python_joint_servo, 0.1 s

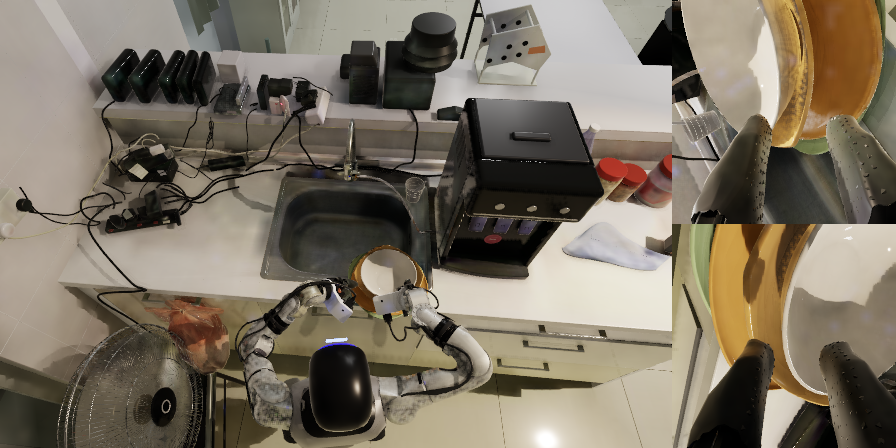R joints 38 -120 -45 -31 24 34 54, 275 -207 119, 47 5 -88, 87 13 47, 21. L joints -56 24 -37 -6 27 -4 -67, 314 -71 116, 30 -69 -66, -28 60 -75, 28. Camera -148 -5 1133, 56 -4 -83, -10 -100 -2
right.servo_j([0.666, -2.094, -0.794, -0.545, 0.426, 0.585, 0.942])
right.gripper.move(0.021)
left.servo_j([-0.977, 0.421, -0.644, -0.102, 0.476, -0.068, -1.169])
left.gripper.move(0.028)

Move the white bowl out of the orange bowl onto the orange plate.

right.servo_j([0.734, -2.138, -0.780, -0.520, 0.462, 0.565, 0.843])
right.gripper.move(0.020)
